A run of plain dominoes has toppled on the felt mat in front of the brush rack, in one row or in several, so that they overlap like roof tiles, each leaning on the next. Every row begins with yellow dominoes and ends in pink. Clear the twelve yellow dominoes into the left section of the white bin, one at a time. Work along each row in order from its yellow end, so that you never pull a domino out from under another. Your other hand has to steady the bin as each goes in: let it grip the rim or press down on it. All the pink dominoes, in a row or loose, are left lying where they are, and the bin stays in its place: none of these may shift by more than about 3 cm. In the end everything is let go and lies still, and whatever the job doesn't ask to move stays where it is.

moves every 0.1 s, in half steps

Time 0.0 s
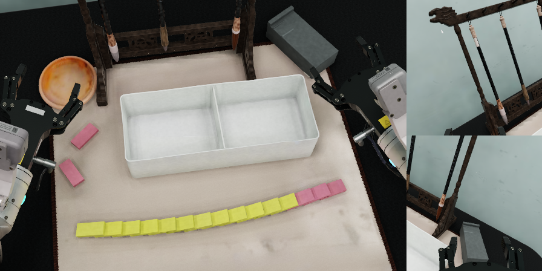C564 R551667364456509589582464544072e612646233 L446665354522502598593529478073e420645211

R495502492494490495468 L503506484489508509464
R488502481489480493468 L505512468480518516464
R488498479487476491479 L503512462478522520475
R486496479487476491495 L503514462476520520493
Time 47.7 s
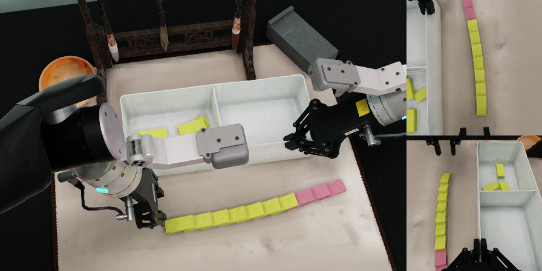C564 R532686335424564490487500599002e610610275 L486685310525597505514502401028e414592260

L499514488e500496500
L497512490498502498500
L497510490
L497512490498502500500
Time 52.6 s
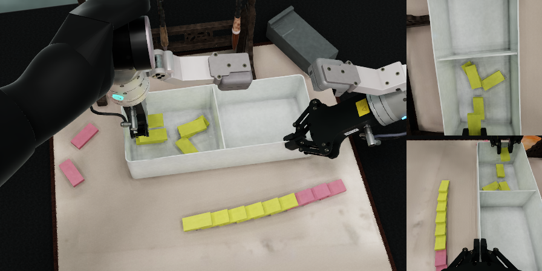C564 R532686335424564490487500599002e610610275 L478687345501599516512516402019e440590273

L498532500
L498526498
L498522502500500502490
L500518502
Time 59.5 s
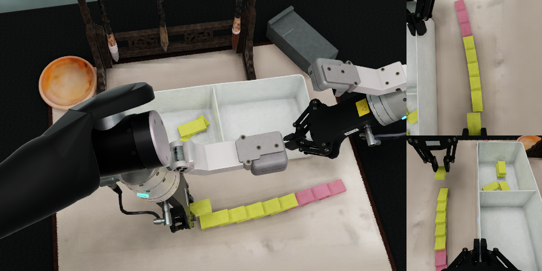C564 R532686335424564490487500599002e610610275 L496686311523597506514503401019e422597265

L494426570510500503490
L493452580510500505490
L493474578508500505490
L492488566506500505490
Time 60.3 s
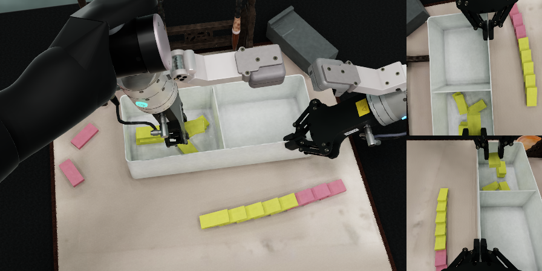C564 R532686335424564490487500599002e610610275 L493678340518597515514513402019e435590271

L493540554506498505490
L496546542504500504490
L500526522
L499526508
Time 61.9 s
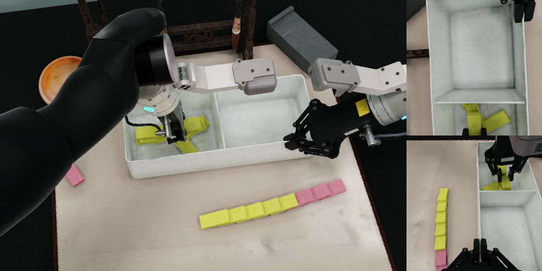C564 R532686335424564490487500599002e610610275 L492695348515597519514517402019e446600273

hold
hold
L500502498502500500514
L500500500502500500510
L500478498500500500507
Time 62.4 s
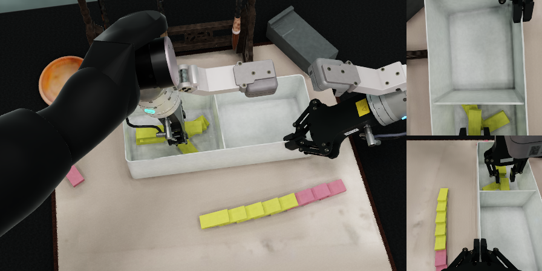C564 R532686335424564490487500599002e610610275 L492694348515597519513517402029e445599273

L500458500
L503432490498500498500
L504420476496498496500
L508436459496498496500
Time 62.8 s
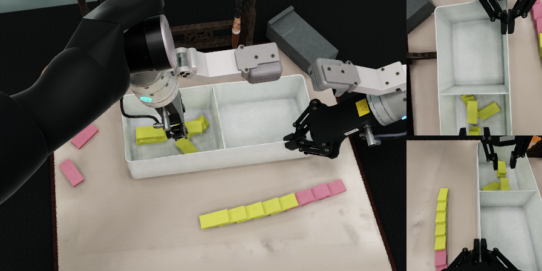C564 R532686335424564490487500599002e610610275 L493683344516597517515514402029e439593272

L509462441494500495500
L509478439494500495500
L509488441497500494500
L512498435495500493500
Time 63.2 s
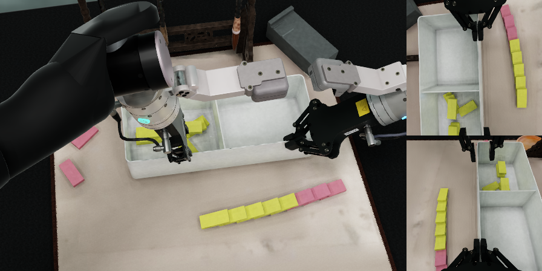C564 R532686335424564490487500599002e610610275 L495679331519597513515510402029e430591270

L510504435494500495500
L510508433494500495500e466522481
L510510433494498495500
L511510441494498495500
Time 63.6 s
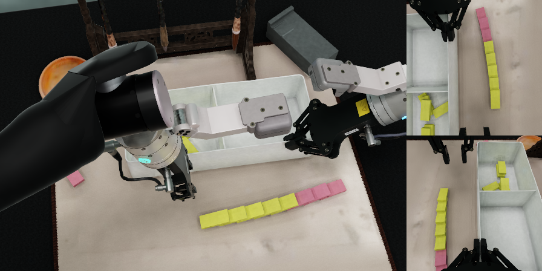C564 R532686335424564490487500599002e610610275 L496681319522597509517506402029e424594266

L509506461
L506512476498500496500
L506520480
L504522482496500498500
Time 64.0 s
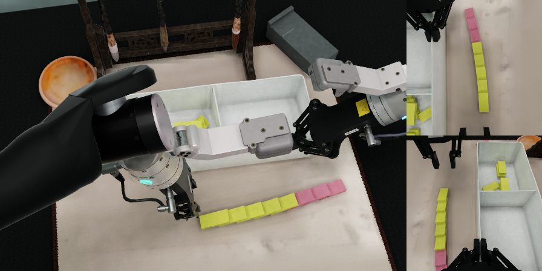C564 R532686335424564490487500599002e610610275 L498684313524597507517503401029e422597265

L505518484e500498500
L503514488e500496500
L501510492500500500500
L503510490
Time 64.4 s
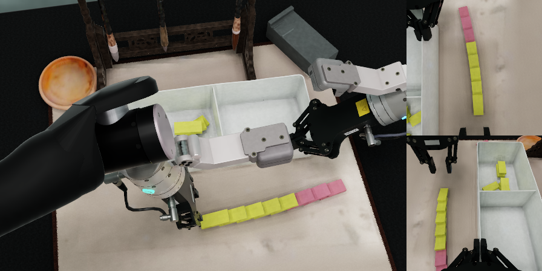C564 R532686335424564490487500599002e610610275 L498687311525597505517501401029e422598265

L503512490498500498500
L503512490
L501506494
L498502496
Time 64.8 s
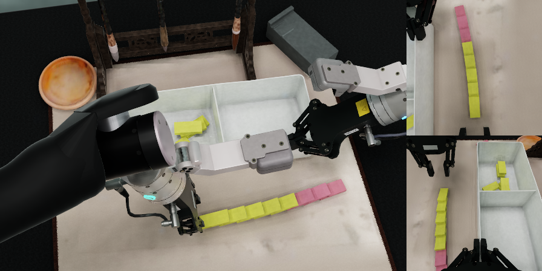C564 R532686335424564490487500599002e610610275 L499689309526597504517500401029e422599264

Le500490502
Le500490502
hold
hold
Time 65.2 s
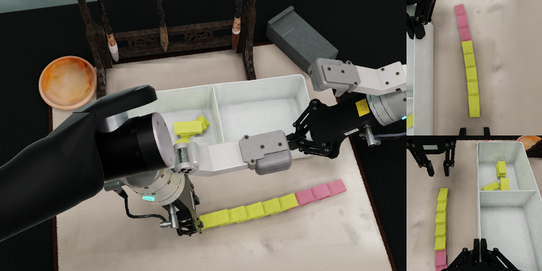C564 R532686335424564490487500599002e610610275 L499689309526597504517500401029e422598265

hold
hold
hold
hold
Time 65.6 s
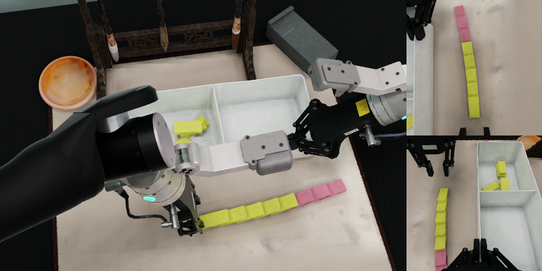C564 R532686335424564490487500599002e610610275 L499689309526597504517500401029e422598265

hold
L508518503500498500508
L516534503500498500508
L518534500498500500505
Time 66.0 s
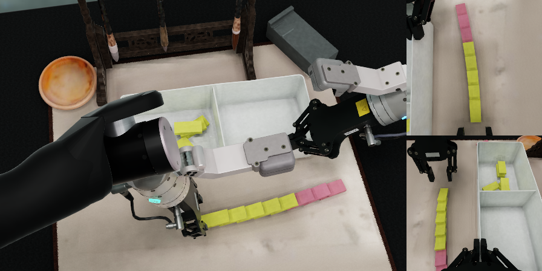C564 R532686335424564490487500599002e610610275 L500692310525597505518500402036e424600265

L514528499
L510524501
L508522499
L506518501
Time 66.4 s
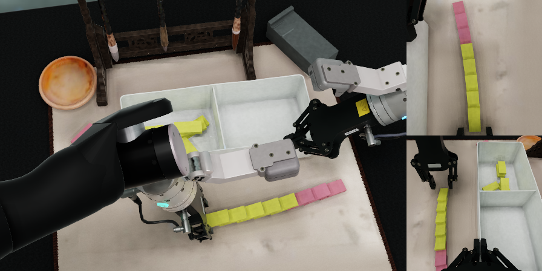C564 R532686335424564490487500599002e610610275 L502697310525597504518500402036e427603266

L506516501
L506516501
L506516501
L504514500e508496505
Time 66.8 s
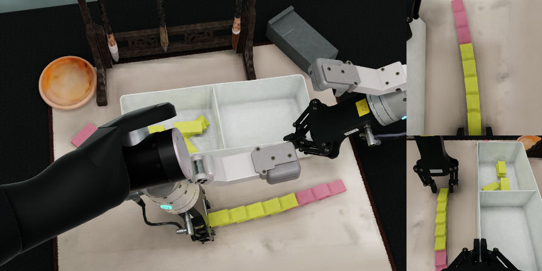C564 R532686335424564490487500599002e610610275 L503699310525597504518500402036e428604266

L504508498e506494505
hold
hold
hold
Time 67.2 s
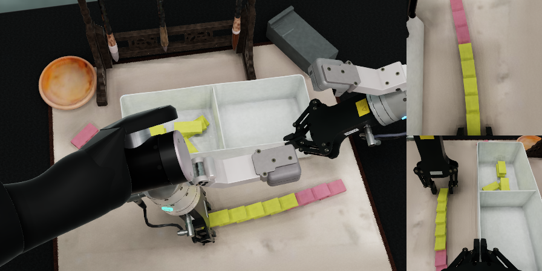C564 R532686335424564490487500599002e610610275 L503700310525597504518500402036e429603266

L502500502500500500474
L500500502500500500474
L500500500500500500483
L500500500500500500491
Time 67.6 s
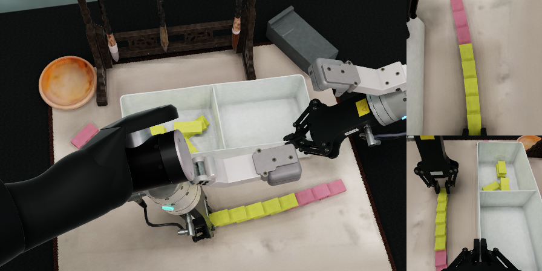C564 R532686335424564490487500599002e610610275 L503700310525597505518500402019e429603267

L500500500500500500491
L500500500500500500491
L500478500
L500456500
L491430515504500504490
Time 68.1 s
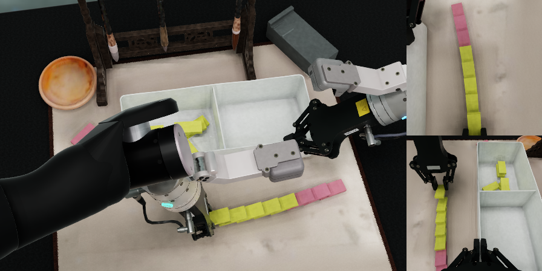C564 R532686335424564490487500599002e610610275 L503697310525597504518500402019e428601267

L481414528507500511490
L467420553509500513490
L458434569509502513490
L452460572507500513490
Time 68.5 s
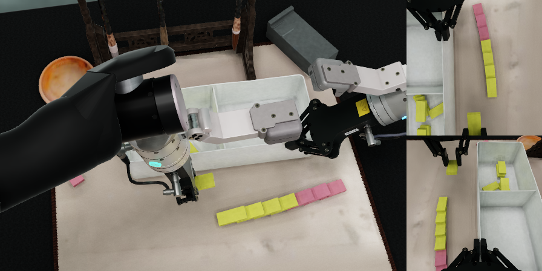C564 R532686335424564490487500599002e610610275 L496681320516598508517506402019e429589269

L456474568507500511490
L459484559505500510490
L459488557505500510490
L459494561505500510490
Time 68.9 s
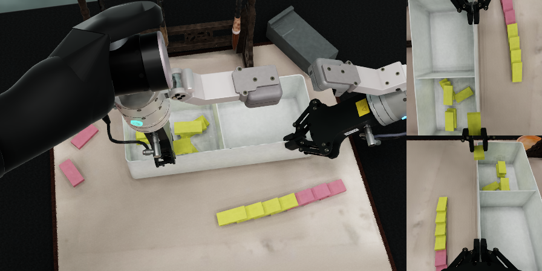C564 R532686335424564490487500599002e610610275 L489678330510599511516509402019e432584271

L459498557505500510490
L461514553505500510490
L466528549505500510490
L468536541503500508490
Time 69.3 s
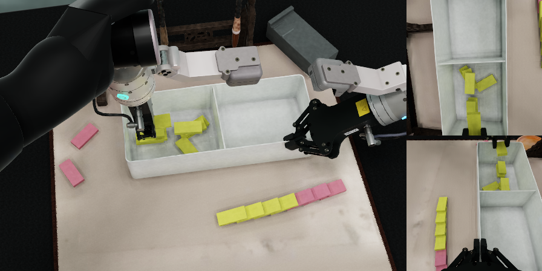C564 R532686335424564490487500599002e610610275 L480681343503599515514515402019e438585273

L482524521
L491526507502498504490
L498532504
L498534500500500504490
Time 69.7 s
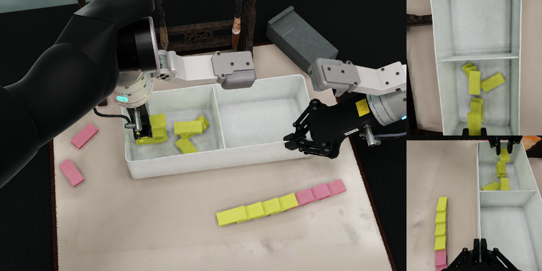C564 R532686335424564490487500599002e610610275 L478686345501599516515516402019e441588273

L498528502
L500522502502502502490
L498518502
L498518500
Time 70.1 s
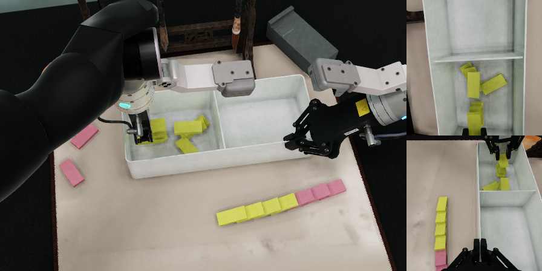C564 R532686335424564490487500599002e610610275 L478690345499599517514517402019e442591273

L498518500
L498516500500500502490
L500514502
L500508500
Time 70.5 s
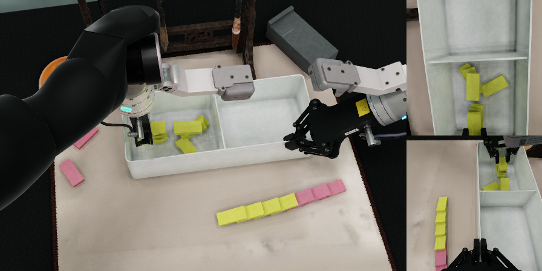C564 R532686335424564490487500599002e610610275 L478693346499599517514517402019e444593274

hold
hold
hold
hold
L500500500502500502514
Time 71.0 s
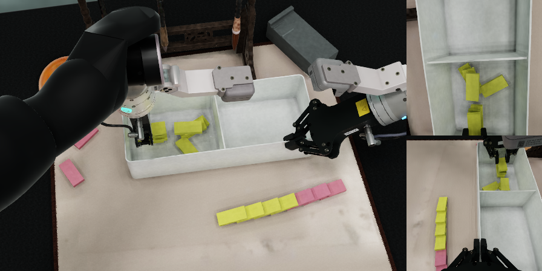C564 R532686335424564490487500599002e610610275 L478693345498599517514517402020e443593274

L500500500502500502510
L500478500500500500507
L500454500
L513428487499498494500
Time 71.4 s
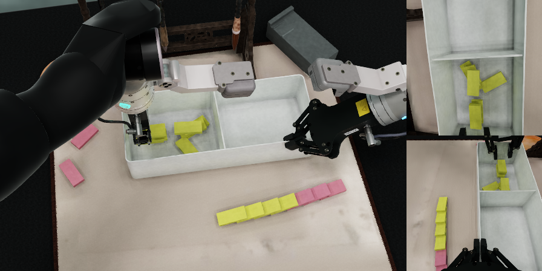C564 R532686335424564490487500599002e610610275 L477690345497599517514517402029e442591274

L529416468497498488500
L538440457497500488500
L543470448495500488500
L545488444495500490500
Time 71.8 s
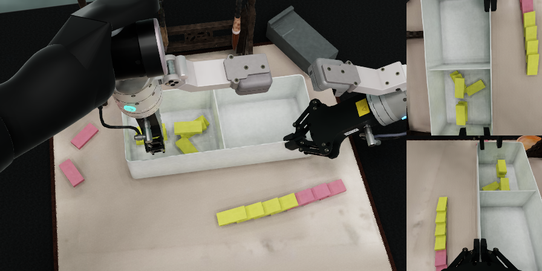C564 R532686335424564490487500599002e610610275 L485678335506599513516512402029e434584271

L545494446497500490500
L547502442495500488500
L545510440495498488500
L545512442495498490500
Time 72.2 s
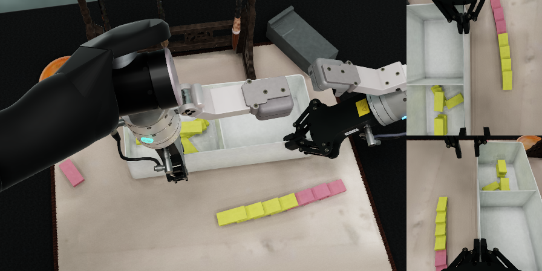C564 R532686335424564490487500599002e610610275 L493679325513599511518509402029e430586270

L545512442493500489500
L541512447495500490500
L527508464497500494500
L520516476497500494500
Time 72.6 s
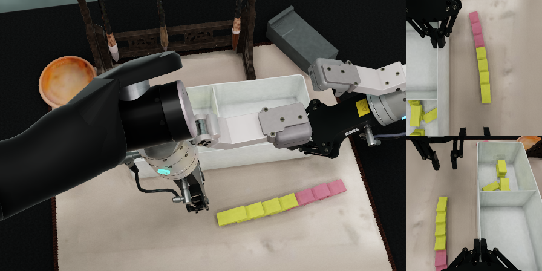C564 R532686335424564490487500599002e610610275 L501681315520598507519503402029e428592268

L518522483499498494500
L514524481499498494500
L513518485e502502500
L511514489498500496500e506494505
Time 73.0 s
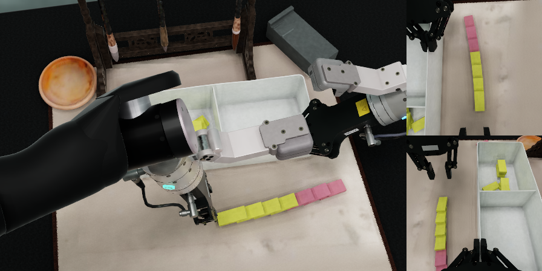C564 R532686335424564490487500599002e610610275 L504686312524597506520501402029e427595268

L507512495
L505510494498500500500
L509512493
L509512491498500498500
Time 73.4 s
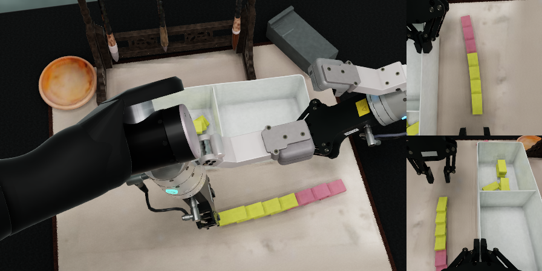C564 R532686335424564490487500599002e610610275 L505688311524597505520501402029e428595268

L507510493
L504504496
Le500490502
Le500490502
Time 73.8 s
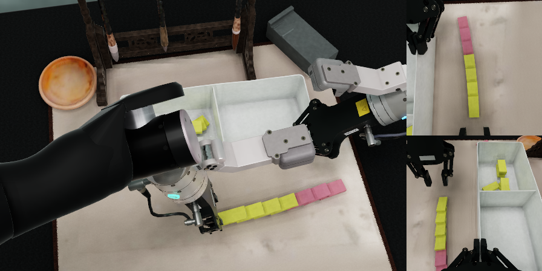C564 R532686335424564490487500599002e610610275 L505689310525597505520499402029e428596268

hold
hold
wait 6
L508518501500502498508
L516532503500502498508
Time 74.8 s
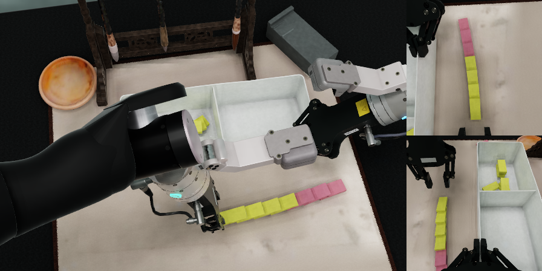C564 R532686335424564490487500599002e610610275 L507690311526596505519500402033e429596269

L512534501500500500505
L510530499
L508526499
L506522499e516504505
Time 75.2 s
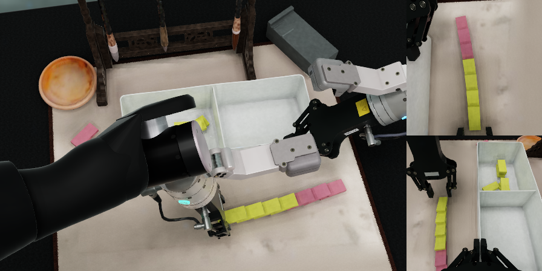C564 R532686335424564490487500599002e610610275 L509696311526596505520500402036e432599269

L506518501e514500505
L502516504
L504514502
L504516500
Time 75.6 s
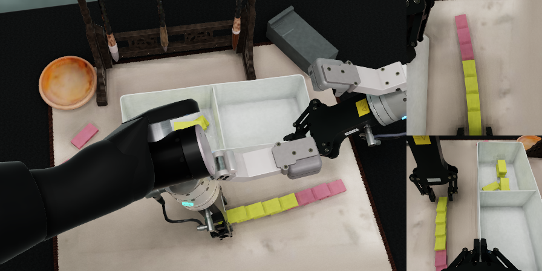C564 R532686335424564490487500599002e610610275 L510699311526596506520500402036e434600270

L504516498
L502510500
L500504500
hold
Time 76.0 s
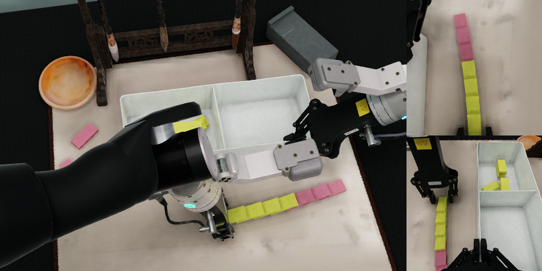C564 R532686335424564490487500599002e610610275 L510700311526596506520500402036e435600270

hold
hold
L500502500498502500474
L500502498498502500474
L500500502500500500483
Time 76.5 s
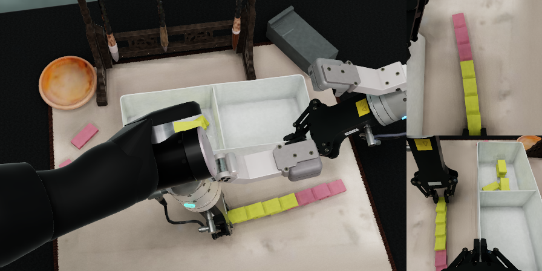C564 R532686335424564490487500599002e610610275 L510701311526596504519499402019e435600270

L500500502500500500491
L500500500500500500491
L500500500500500500491
L500474500
L500450500
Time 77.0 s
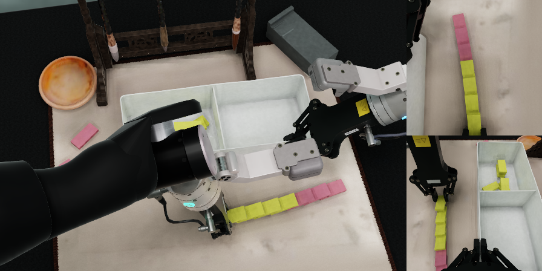C564 R532686335424564490487500599002e610610275 L510699311525597504519500402019e435600270

L492420521506500503490
L483406539509500507490
L477424554510500505490
L474450562508500503490
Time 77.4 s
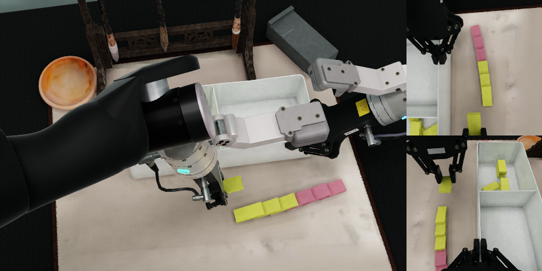C564 R532686335424564490487500599002e610610275 L507682319523597509518505402019e433589271

L468466563506498505490
L480478542504498504490
L480486544506500505490
L473490554506500505490
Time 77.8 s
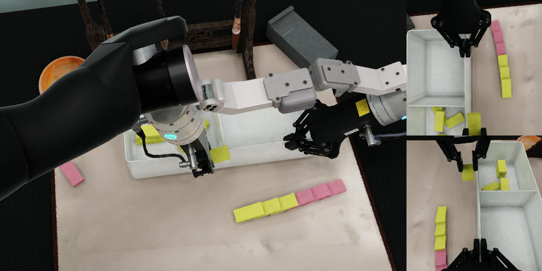C564 R532686335424564490487500599002e610610275 L502678329520597512519508402019e435585272

L466488569508498505490
L478492546
L478508542504500504490
L475522552504500504490
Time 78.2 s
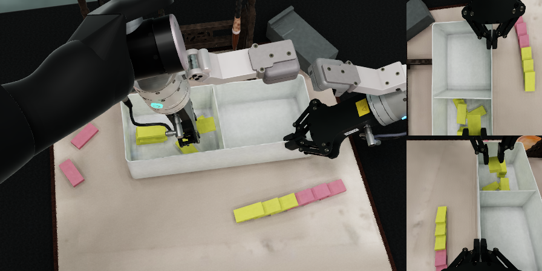C564 R532686335424564490487500599002e610610275 L497678340518597516519513403019e439584273

L471528558506498505490
L481522536
L491530515
L495538506502500502490
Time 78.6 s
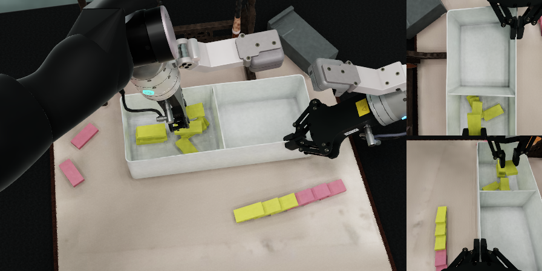C564 R532686335424564490487500599002e610610275 L493683347516597519519516403019e443588274

L496538502
L500532500
L498526502
L498522500500500502490
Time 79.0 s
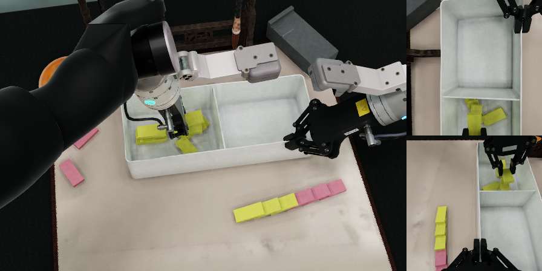C564 R532686335424564490487500599002e610610275 L493688347515597519519516403019e445591274

L498518502
L500516502e500520498
L500516502502500502490e498522498
L504518498
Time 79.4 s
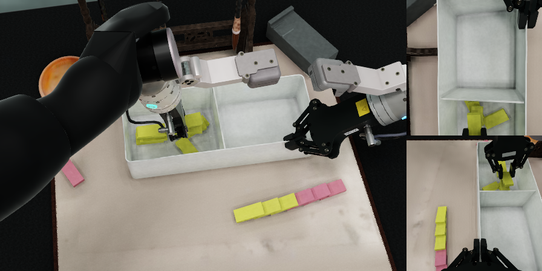C564 R532686335424564490487500599002e610610275 L492692348514597520519517403019e446595274

L500512498
L500504500
hold
hold
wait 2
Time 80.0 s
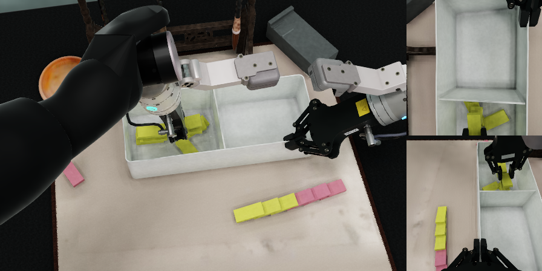C564 R532686335424564490487500599002e610610275 L492693348514597520519517403019e446595274

L502500498500500500514
L502500498500500500510
L500478498500500500507
L498458500
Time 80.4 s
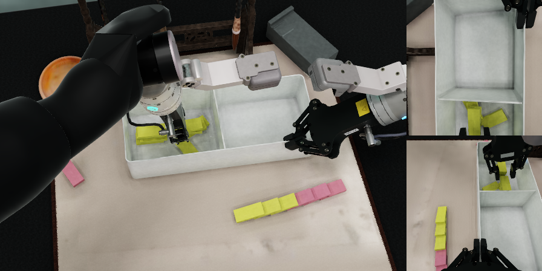C564 R532686335424564490487500599002e610610275 L493690347514597520519517403029e445594274

L507432487499500494500
L515418469497500488500
L522442452495500486500
L525470442495500488500
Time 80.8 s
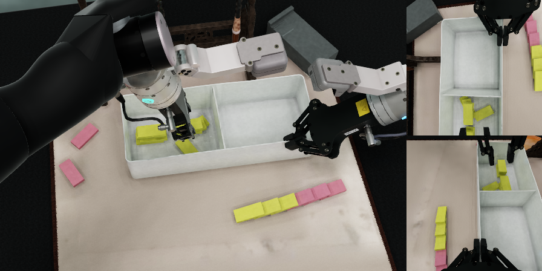C564 R532686335424564490487500599002e610610275 L496678340521596517520513403029e436588272

L525488440495500490500
L525498440497500490500e457522482
L528508436495500488500e460532480
L528514434493500487500
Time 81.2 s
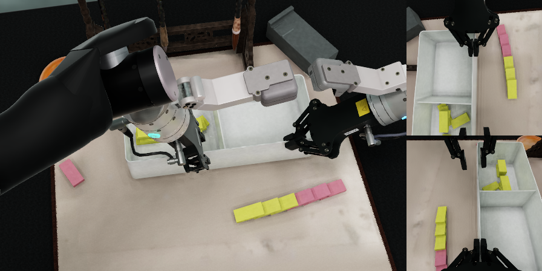C564 R532686335424564490487500599002e610610275 L502678328528595515521509403029e428591269

L528514436495498490500
L528516438495498490500
L525518442495500490500
L513512463497500494500
